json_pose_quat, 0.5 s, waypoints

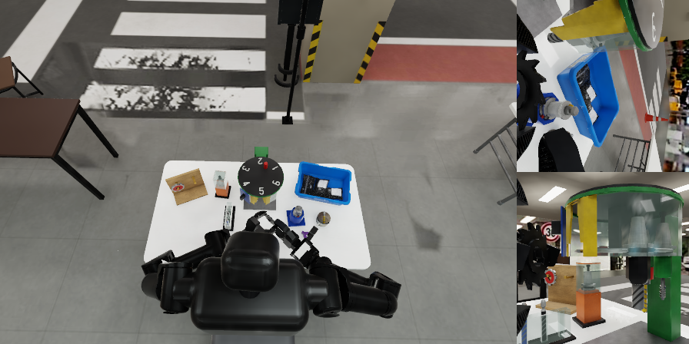R 348 -89 223, 70 72 0, 0 0 -100, 92. L 370 -85 218, 66 -66 -35, -70 -71 1, 72. Camera -106 -16 1473, 51 0 -86, 2 -100 1
{"right": {"position": [0.348, -0.089, 0.223], "rotation": [0.656, -0.654, 0.265, -0.267], "gripper": 0.092}, "left": {"position": [0.370, -0.085, 0.218], "rotation": [0.220, 0.763, -0.310, 0.524], "gripper": 0.072}}

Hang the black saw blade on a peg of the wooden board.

{"right": {"position": [0.331, -0.107, 0.222], "rotation": [0.655, -0.654, 0.270, -0.266]}, "left": {"position": [0.383, -0.047, 0.209], "rotation": [0.222, 0.772, -0.244, 0.543], "gripper": 0.060}}
